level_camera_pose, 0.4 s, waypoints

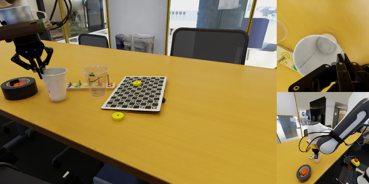R -338 231 605, 13 99 3, -91 13 -40, 6. Camera 332, 0 44 90, 100 1 0
R416558401513599503409513460006

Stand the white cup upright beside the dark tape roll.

R416558403513599506409514461000
